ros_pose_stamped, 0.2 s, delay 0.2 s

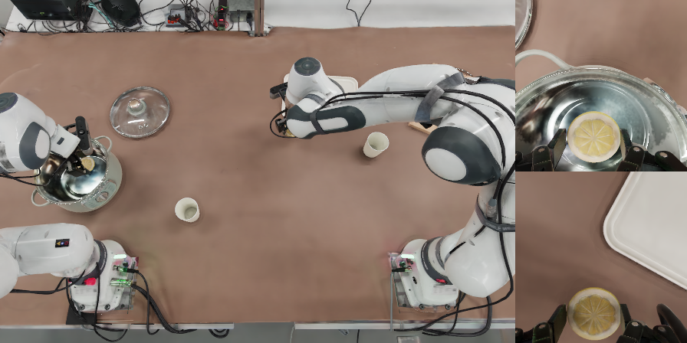R 470 -114 64, 1 2 -100, 43 -90 -1, 58. L 300 589 134, -2 -1 -100, -93 -36 2, 58. Camera -83 8 1068, 36 1 -93, 0 -100 -1
right_pose: {position: {x: 0.4697, y: -0.1135, z: 0.0643}, orientation: {x: -0.975, y: -0.223, z: -0.005, w: 0.007}}
right_gripper: {position: 0.0582}
left_pose: {position: {x: 0.3004, y: 0.5892, z: 0.1344}, orientation: {x: 0.826, y: -0.563, z: -0.004, w: 0.007}}
left_gripper: {position: 0.0582}

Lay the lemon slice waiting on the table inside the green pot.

right_pose: {position: {x: 0.4484, y: -0.0451, z: 0.0530}, orientation: {x: -0.968, y: -0.251, z: 0.000, w: 0.000}}
right_gripper: {position: 0.0300}
left_pose: {position: {x: 0.2995, y: 0.5970, z: 0.0840}, orientation: {x: 0.821, y: -0.570, z: 0.000, w: -0.002}}
left_gripper: {position: 0.0297}
